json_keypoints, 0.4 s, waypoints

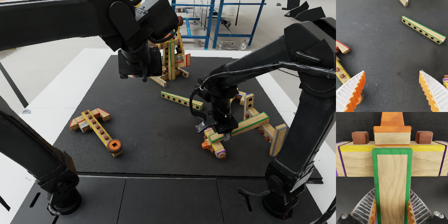R 243 -193 68, 7 -27 -96, 97 25 0, 31. L 263 85 302, 68 1 -73, 8 -100 5, 63. Camera -218 11 557, 77 0 -64, 1 -100 1
{"right": {"points": [234.9, -160.5, 182.7, 218.3, -199.8, 67.6, 268.1, -187.0, 67.6]}, "left": {"points": [181.2, 83.9, 389.7, 266.1, 44.0, 304.0, 259.7, 126.8, 299.6]}}

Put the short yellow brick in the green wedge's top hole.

{"right": {"points": [236.2, -160.3, 181.6, 203.8, -202.7, 66.4, 284.6, -183.0, 66.4]}, "left": {"points": [181.1, 84.4, 389.9, 266.0, 43.9, 304.5, 260.1, 126.9, 299.9]}}
